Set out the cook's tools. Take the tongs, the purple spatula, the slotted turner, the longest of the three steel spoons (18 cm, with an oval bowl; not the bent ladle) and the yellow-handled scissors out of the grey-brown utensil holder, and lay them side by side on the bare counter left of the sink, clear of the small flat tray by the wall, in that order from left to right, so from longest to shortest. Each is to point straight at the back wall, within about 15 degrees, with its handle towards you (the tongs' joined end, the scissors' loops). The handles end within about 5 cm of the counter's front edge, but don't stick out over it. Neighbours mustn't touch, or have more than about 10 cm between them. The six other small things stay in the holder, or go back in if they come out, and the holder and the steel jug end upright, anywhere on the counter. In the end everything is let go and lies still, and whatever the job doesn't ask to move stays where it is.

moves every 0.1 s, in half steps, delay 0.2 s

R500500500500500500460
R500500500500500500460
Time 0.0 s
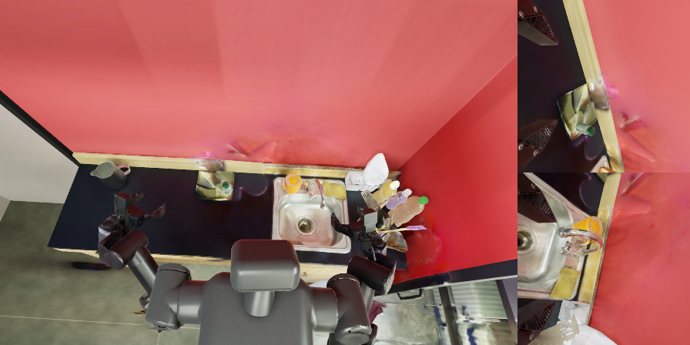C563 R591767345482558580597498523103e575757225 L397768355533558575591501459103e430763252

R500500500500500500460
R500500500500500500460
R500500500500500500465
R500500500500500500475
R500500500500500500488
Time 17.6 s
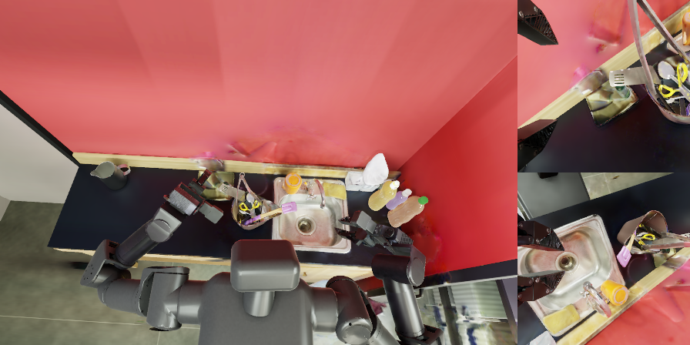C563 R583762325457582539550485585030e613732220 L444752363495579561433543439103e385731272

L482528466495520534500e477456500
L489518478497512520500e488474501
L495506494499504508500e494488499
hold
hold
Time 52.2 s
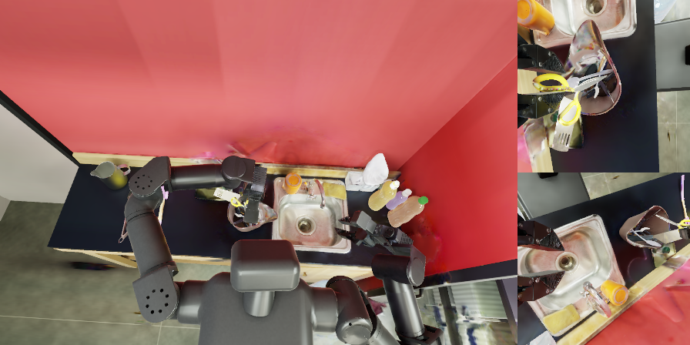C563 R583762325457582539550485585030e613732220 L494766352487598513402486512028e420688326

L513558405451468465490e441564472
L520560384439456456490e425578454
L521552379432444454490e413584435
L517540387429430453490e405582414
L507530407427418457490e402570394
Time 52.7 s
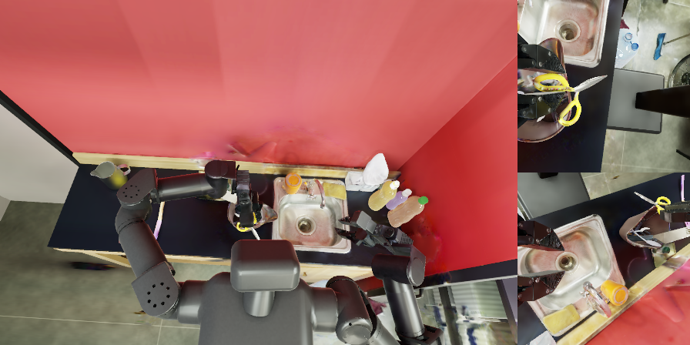C563 R583762325457582539550485585030e613732220 L499776330520595475403516484028e407699318

L488528434428408464490e403552378
L463538461432400476490e409530366
L430554478436398491490e417504364
L401570482440402503490e431478369
L373586478444408515490e443456382
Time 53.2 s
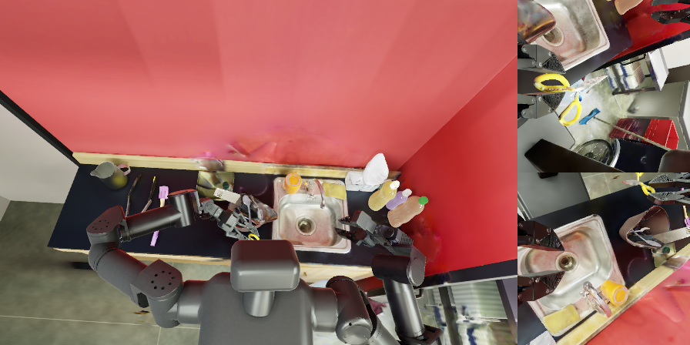C563 R583762325457582539550485585030e613732220 L499783315576558469456511411028e385712292

L353594465448414524490e454438397
L347590450456426531490e467428417
L356576439461440532490e479428438
L375558437467454530490e487436457
L403542445477470525490e494450472
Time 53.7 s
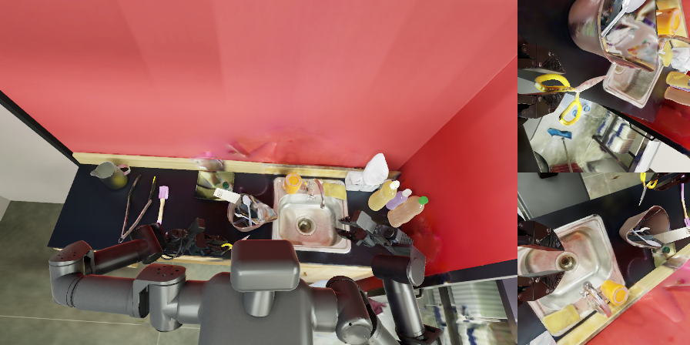C563 R583762325457582539550485585030e613732220 L466803310575565506534470411027e372700267

L441522465486484515490e498468487
L477506483494494505490e499486496
L496500495
hold
hold
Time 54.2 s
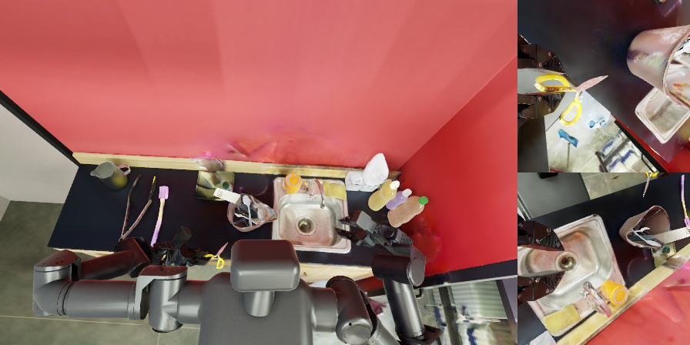C563 R583762325457582539550485585030e613732220 L449811301563577510555465425027e371691261

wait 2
L504504505503498500490e500504503
L510514520511492502490e500516507
L519524538518486501490e504532512
L524532545521478502490e504546512
L523532550526468501490e508556507
L515528544526462501490e509562496
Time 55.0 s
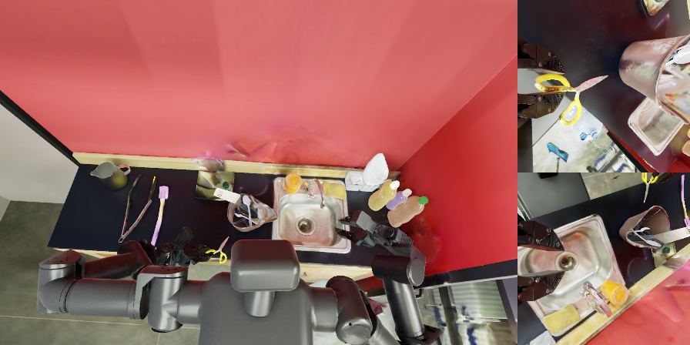C563 R583762325457582539550485585030e613732220 L451814309560576524562474426027e371695262

L501524532520458500490e510560483
L487522512514458499490e510554470
L477524490506464501490e509542468
L481520482500476500490e506524478
L493508490500490500490e503510490
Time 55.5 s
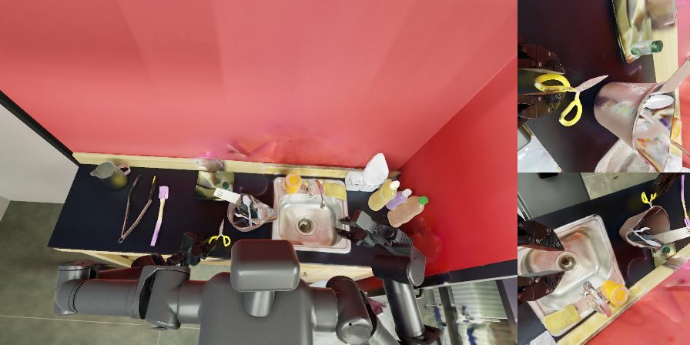C563 R583762325457582539550485585030e613732220 L451818321544568559585489449027e373708260

L500504497
L501500502
hold
hold
hold
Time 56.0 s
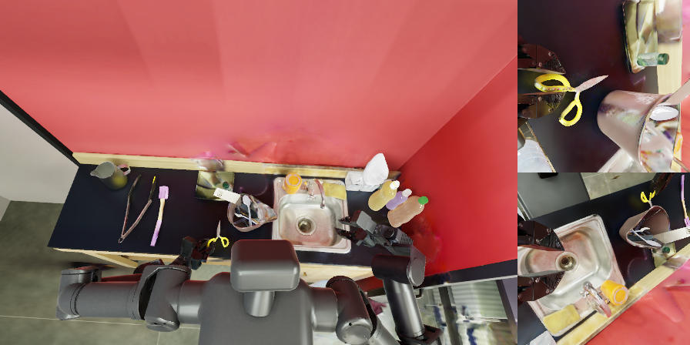C563 R583762325457582539550485585030e613732220 L449820320539568562589489456027e374711258

L498508501
L497518500
L499522498497502500490
L500522500
L498512504500500500515
L500504503500500500515
L501500502500500500513
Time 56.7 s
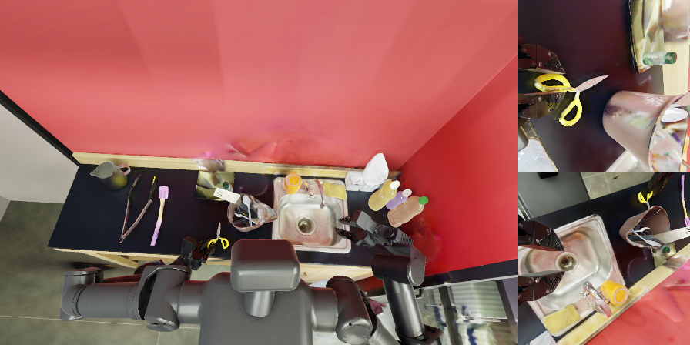C563 R583762325457582539550485585030e613732220 L449824319540569560589488455028e375714257

L500500503500500500505
hold
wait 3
L488472481
L477442463
L474424479496502491487
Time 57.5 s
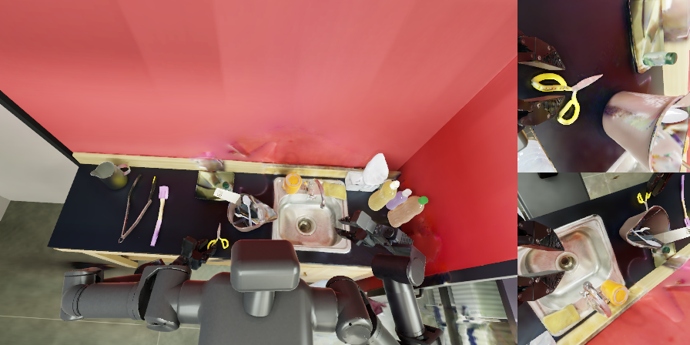C563 R583762325457582539550485585030e613732220 L448823320540569561589488455041e375712257

L476418505491502482487
L470418533490502477490
L469426539491502474500
L476458528498500487500
L490488510
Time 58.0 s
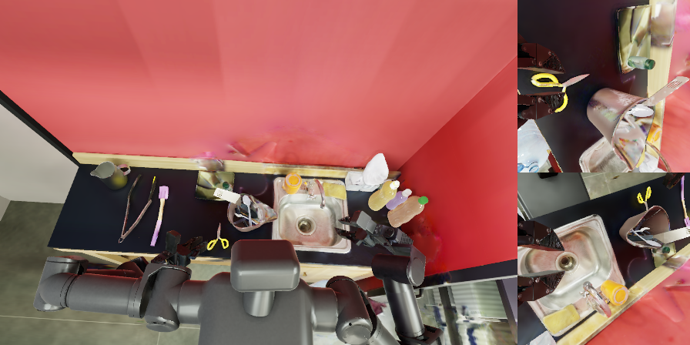C563 R583762325457582539550485585030e613732220 L443804320551565556585471456029e371693263

hold
hold
L501498504499498496500e500504497
L503496518501490484500e499524488
L508494537504480469500e499552478
L515492554509474456500e503580478
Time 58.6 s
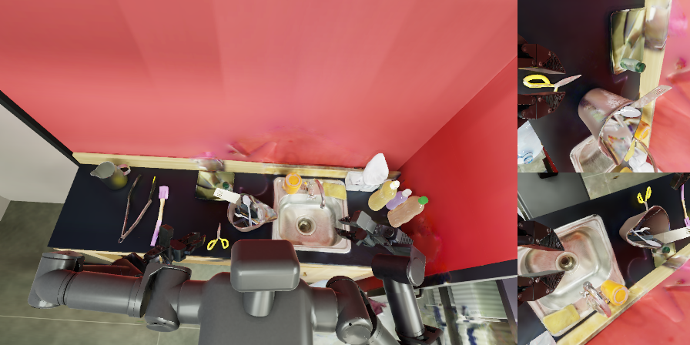C563 R583762325457582539550485585030e613732220 L441800323554563556584466458028e371690264

L525488569513474448500e512600486
L536486578518476444500e523612500
L545482579525480446500e536618521
L558476579529488453500e545612543
L565468579531496461500e553596560
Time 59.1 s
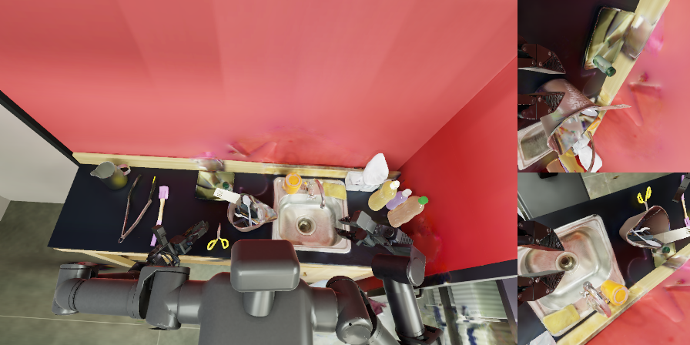C563 R583762325457582539550485585030e613732220 L446798338560531574570435470028e374710262

L567464572533502470500e556578571
L563464557530506480500e553558570
L554468542524508489500e543538557
L535478526516506495500e528520537
L515490514506502498500e513508518
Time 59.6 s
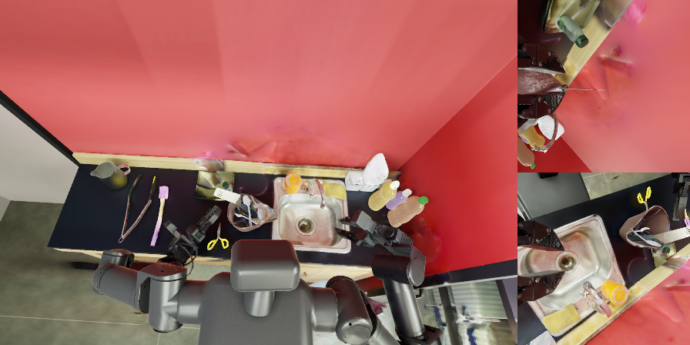C563 R583762325457582539550485585030e613732220 L460791353563494577550427453028e386730274

L504498505
hold
hold
hold
L505500506
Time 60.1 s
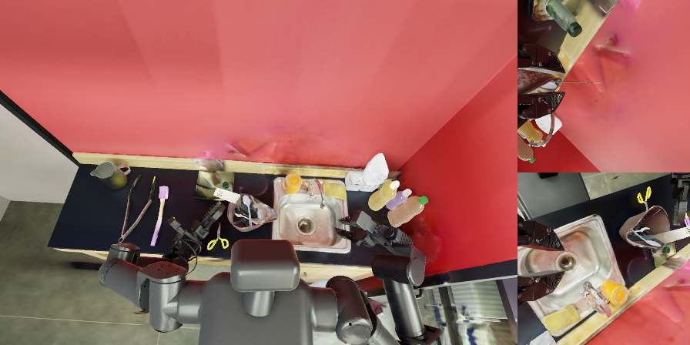C563 R583762325457582539550485585030e613732220 L463789356564489576548429449028e389733279

L511498514
L516496521501500502500
L516496521
L517496520
L516498518
L516498518
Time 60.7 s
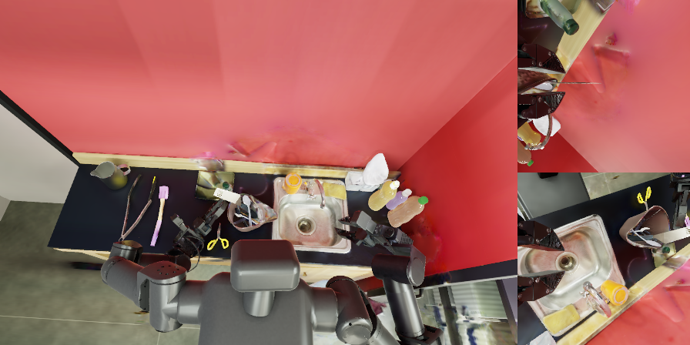C563 R583762325457582539550485585030e613732220 L465788360564489576549429449028e390733281

L517498520
L511496512502500499472
L505496504502500499472
L498500501500500500482
hold
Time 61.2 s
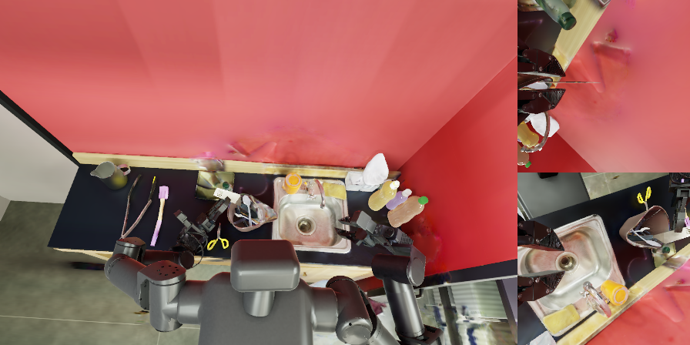C563 R583762325457582539550485585030e613732220 L469788363564489576548429449010e392734283

hold
hold
L494482495496504515499
L487462490495510529499
L468432491492510526499
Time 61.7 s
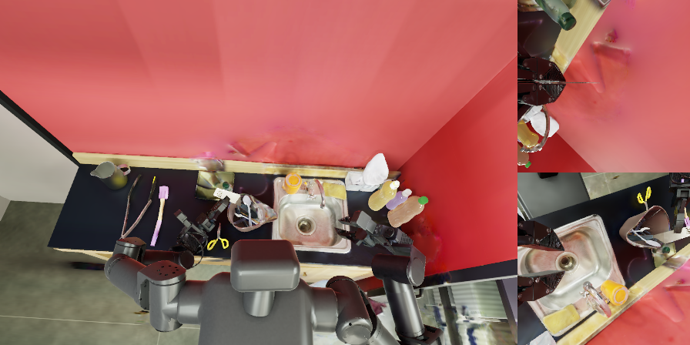C563 R583762325457582539550485585030e613732220 L469787363565491576550430449002e391732282

L460408497490508517499
L456390505498502507499
L453382511
L466384508
L476380508
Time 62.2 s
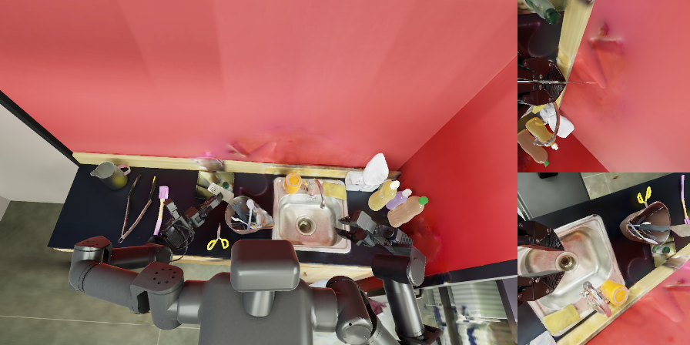C563 R583762325457582539550485585030e613732220 L462769361570506571556434450002e376709274

L489390508495498504499
L494404509486498508499
L500428510480498510499
L500454513476498515499
L503470510472500516499
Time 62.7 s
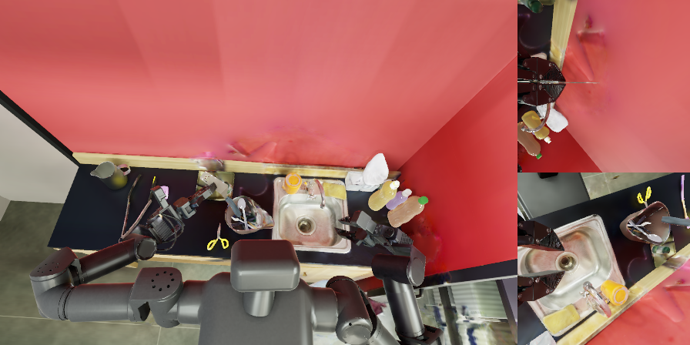C563 R583762325457582539550485585030e613732220 L459747362569516570560432457002e371693259

L502470513474502515499
L504472512475502517499
L504476515473500518499
L505476514472500516499
L506476515474502515499
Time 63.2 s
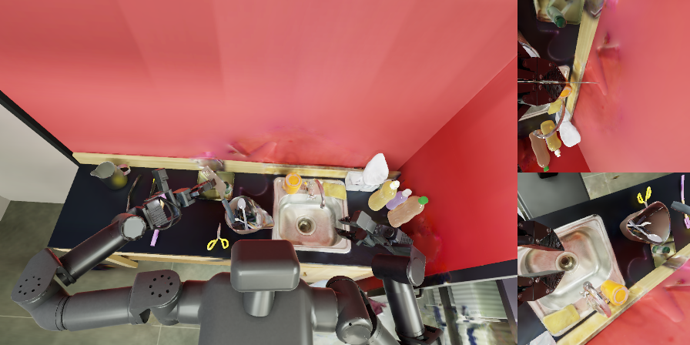C563 R583762325457582539550485585030e613732220 L459744363564546561570432478002e371688257

L506476515474502515499
L508478514472500516499
L508480514472500516499
L512480513471502515499
L510484513486502508499
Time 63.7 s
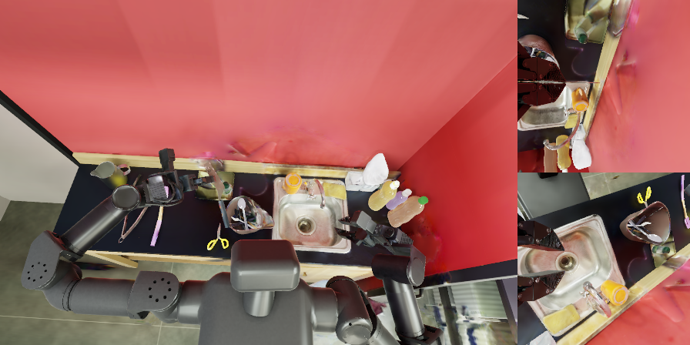C563 R583762325457582539550485585030e613732220 L459741364554571544580440498002e372690270

L509488508
hold
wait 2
L494514505497498502499e503502508
L478556517488494511499e509510526
L455616529478488524499e519518548
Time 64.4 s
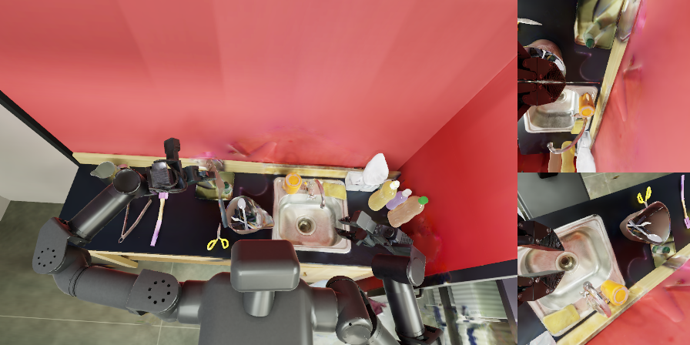C563 R583762325457582539550485585030e613732220 L460739366551578537583445503002e375692280

L433670528469484536499e529526565
L409702516463482548499e540532575
L388712497460484560499e550536583
L370704478461486567499e557536582
L359674466464490572499e562536576
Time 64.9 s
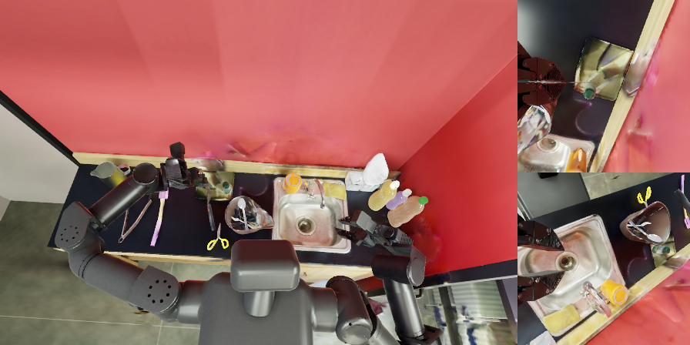C563 R583762325457582539550485585030e613732220 L442775372518596522594476524002e381697293

L356628466470496573499e562534566
L372584474477500565499e555528553
L400548480486500551499e545522539
L440522490493500533499e527512522
L476508495497502512499e513506510
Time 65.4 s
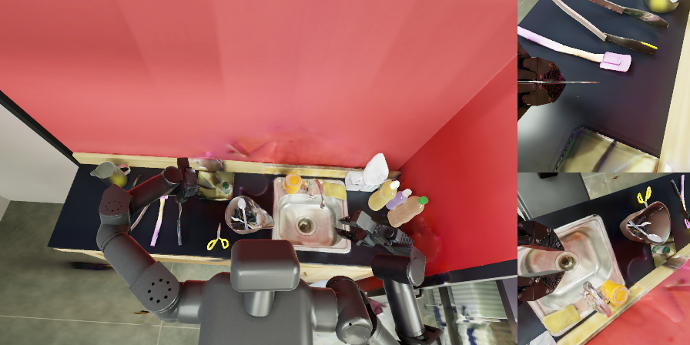C563 R583762325457582539550485585030e613732220 L407809365459591496587541528002e394704309

L497504500
hold
hold
hold
L497508500
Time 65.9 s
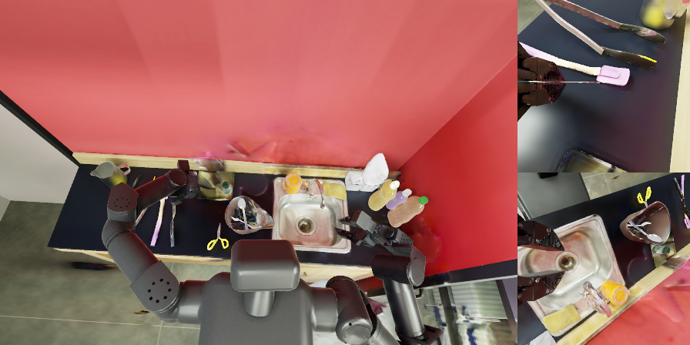C563 R583762325457582539550485585030e613732220 L402811365450587495583549527002e398706311

L497518500
L497524500498502501499
L499524498
L492510496498502501517
L485498494498502501517e497486502
L501500494499500498513e501486504
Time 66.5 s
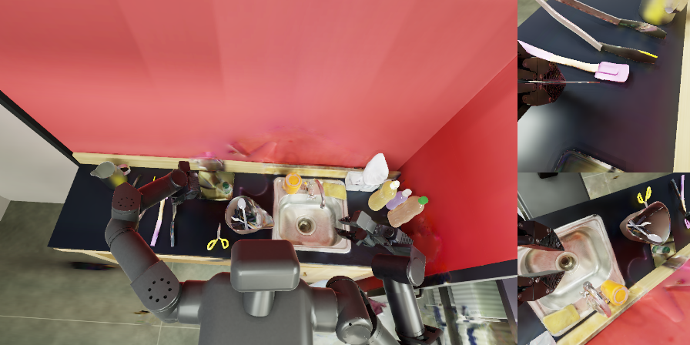C563 R583762325457582539550485585030e613732220 L401815365450586495583550526003e399707312

L518504501500500497505
L531508501501500494500
L523508497
L523510497499500496500
L529512498500500493500
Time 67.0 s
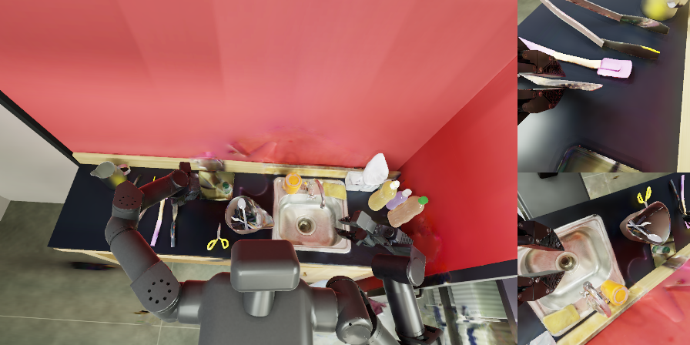C563 R583762325457582539550485585030e613732220 L403815364452587495584548525017e400706313

L532512499500500493500
L523508497
L525510496499500496500e510496510
L528512497499498496500e510496510
L527508499499500496500
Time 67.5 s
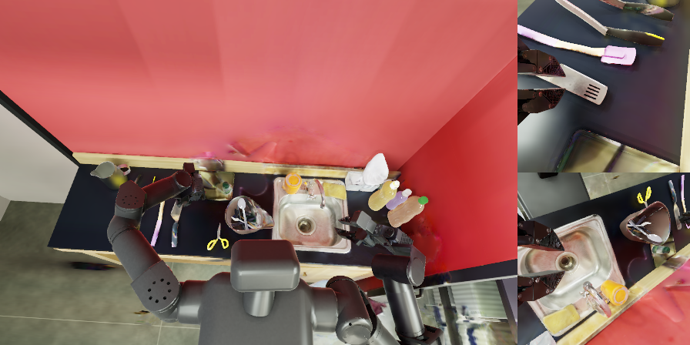C563 R583762325457582539550485585030e613732220 L409818364456590495586544525017e401707313

L523506500
L524462499500500487507
L532418499500500477507
L541398511514504479507
L553404517525508486500
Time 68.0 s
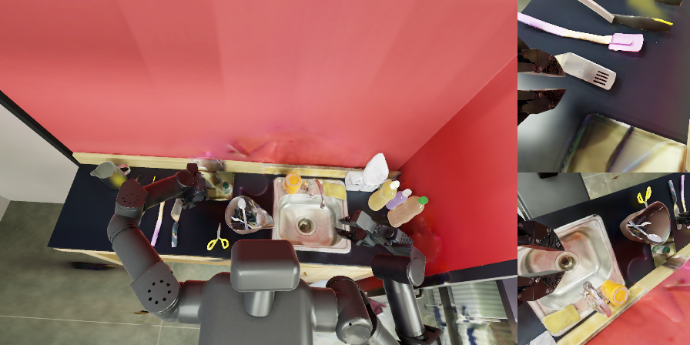C563 R583762325457582539550485585030e613732220 L416815362463593493590537524020e400704313

L567412509526512488500
L570412512529514488500
L570414510529514488500e472466473
L570414510530512490500e479468478
L570412510530514490500
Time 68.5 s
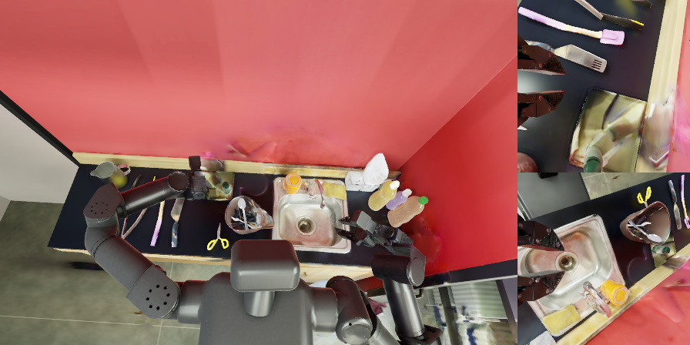C563 R583762325457582539550485585030e613732220 L431792365475596516595521521025e389695305

L572414508528514491500
L570414510528512491500
L573414507530514490500
L570414507530514490500
L570416507527512489500
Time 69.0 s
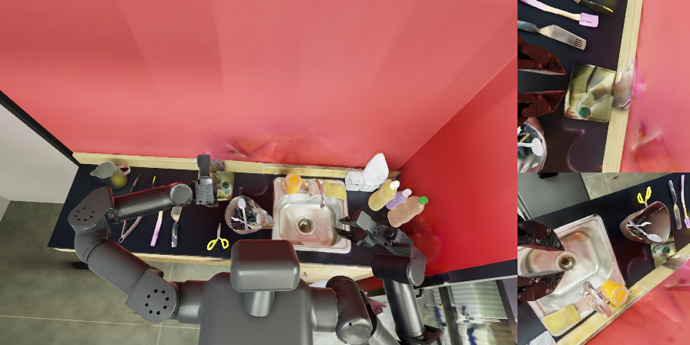C563 R583762325457582539550485585030e613732220 L450770368486589543599508514025e386690301

L544450505515508494500
L516484501506504498500
hold
Le501492502
Le501492502
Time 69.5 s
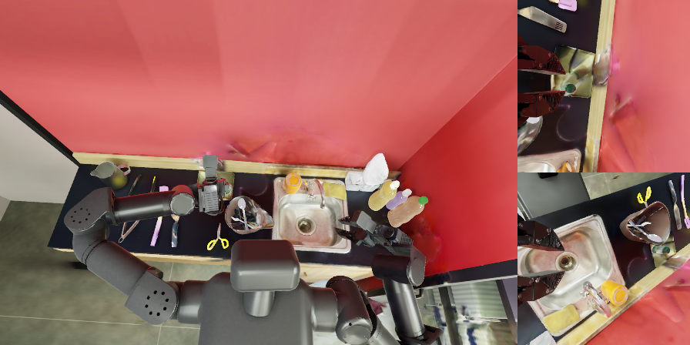C563 R583762325457582539550485585030e613732220 L460757369495582557600502507025e385688300

hold
hold
hold
hold
hold
hold
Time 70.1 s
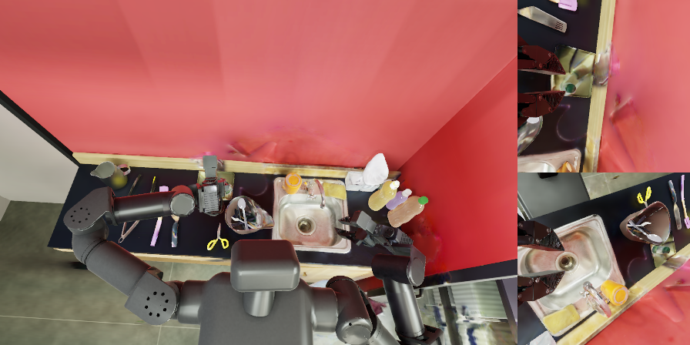C563 R583762325457582539550485585030e613732220 L460757369495582557600501507025e385687300

hold
L506508498497498500500e506500508
L522528496493496498500e519504526
L540556490488494497500e538510547
L556584478482492499500e558518564
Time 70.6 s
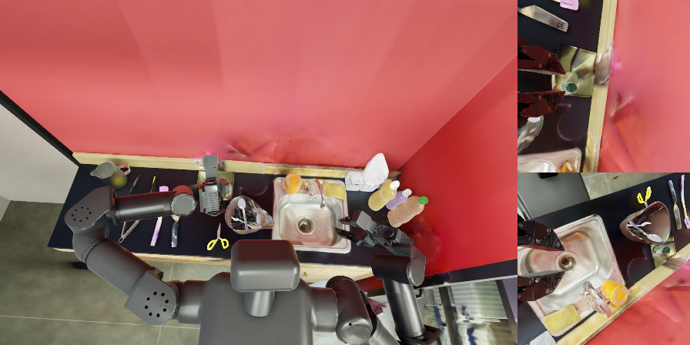C563 R583762325457582539550485585030e613732220 L461758369495582556600501508025e387687303

L567602466477490500500e580526575
L573614454477488503500e594534577
L573616447481486504500e604540572
L567612439482488506500e609546561
L557602437484490509500e605546546
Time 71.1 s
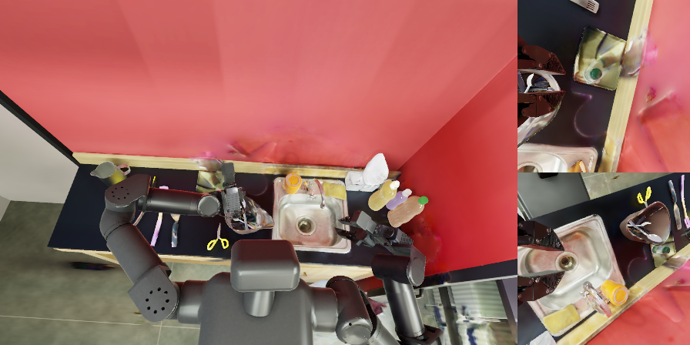C563 R583762325457582539550485585030e613732220 L476780363490590542598501520025e404692317

L548582444489492508500e593542533
L537562452493494508500e574534522
L523538470496496505500e546522511
L511516484e520510503
L502504496
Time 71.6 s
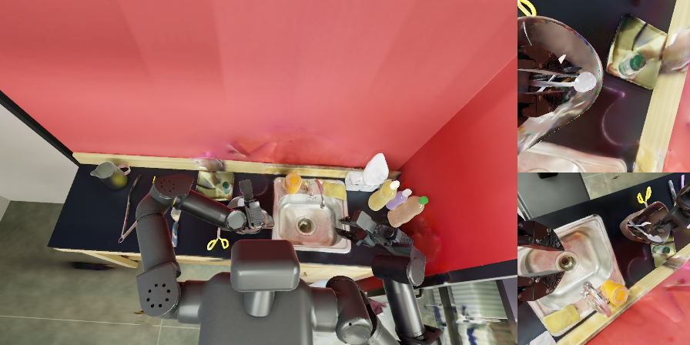C563 R583762325457582539550485585030e613732220 L488800350482593532595509529025e425701327

hold
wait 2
L495512504
L493522508498498497500
L492528509
L491528512497496500500e507496502
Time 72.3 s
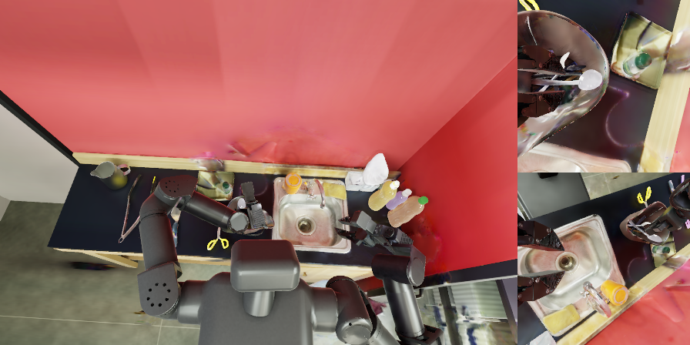C563 R583762325457582539550485585030e613732220 L489803350481593531595509529025e428703328

L493528510e514494505
L494522515
L494524512
L495528506
L495530506
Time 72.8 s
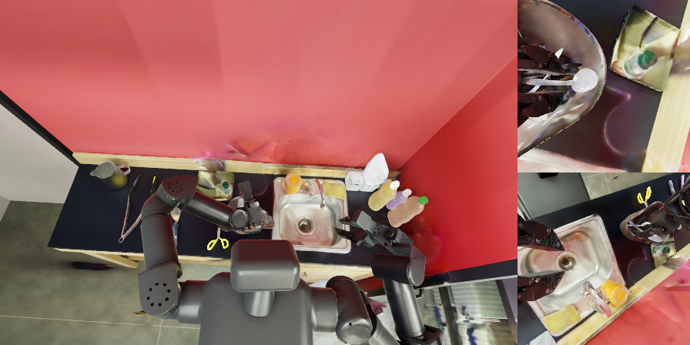C563 R583762325457582539550485585030e613732220 L487809353482594529595509531025e429704328

L495530506
L498518504499500498474
L500506500499500498474
L500500500500500500484
L500500500500500500492
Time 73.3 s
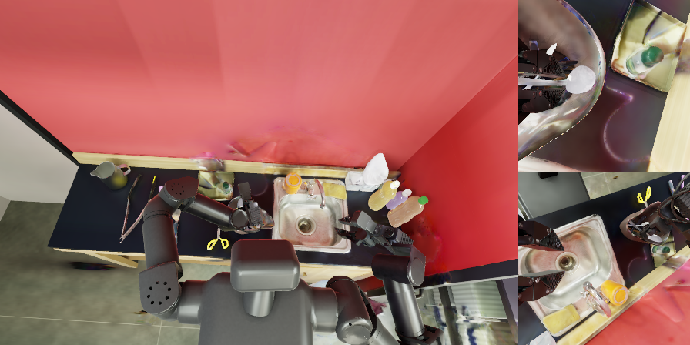C563 R583762325457582539550485585030e613732220 L486815354482594529595509531013e429707327

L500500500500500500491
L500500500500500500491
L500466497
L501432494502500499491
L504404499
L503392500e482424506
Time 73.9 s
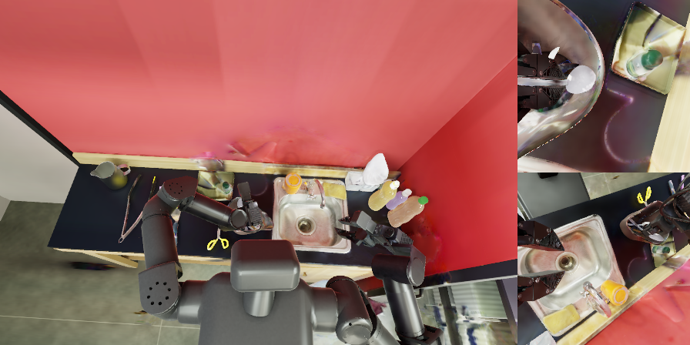C563 R583762325457582539550485585030e613732220 L485812353481594528595510531010e428704327

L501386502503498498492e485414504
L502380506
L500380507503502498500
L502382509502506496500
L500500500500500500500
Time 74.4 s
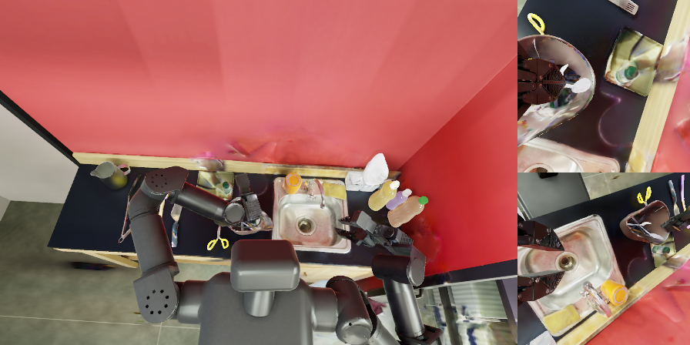C563 R583762325457582539550485585030e613732220 L485786351482594528594509532000e423689327

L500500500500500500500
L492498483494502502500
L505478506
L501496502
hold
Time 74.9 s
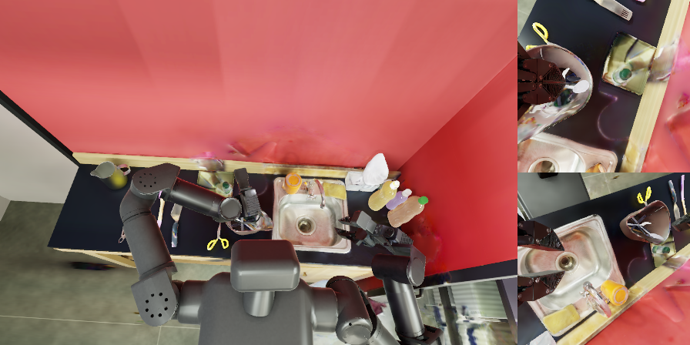C563 R583762325457582539550485585030e613732220 L485778351483595528595508530000e419683326

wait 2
L499510498503506498514
L498522497506512495514
L492530489505514494512
L492532489505514494505
L490526490503510498500e495492496
L492528489502508496512e499492498
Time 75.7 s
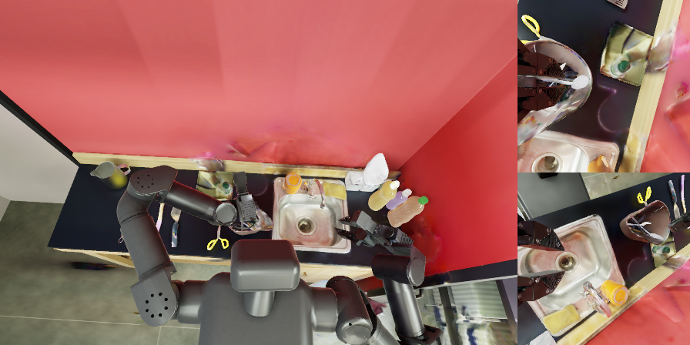C563 R583762325457582539550485585030e613732220 L485781351490594534597502522013e417684325

L494524495506510495511
L490528493506512495508
L491528492504510495500
L490528490502508496500
L493524490503508498500
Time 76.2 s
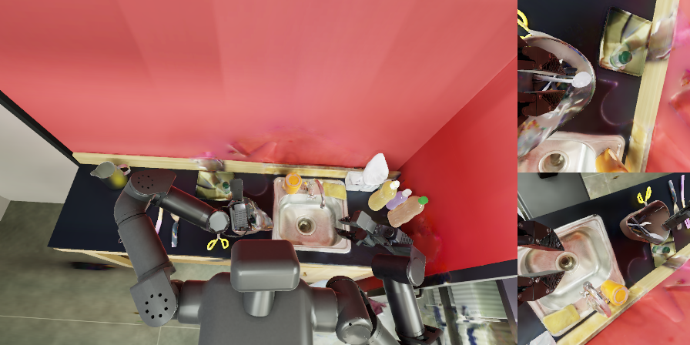C563 R583762325457582539550485585030e613732220 L484787349499592539599496512024e414684324

L493522490502506499500
L494520492502504499500
L494520495502504499500
L495518494500504497500
L495516496500504497500
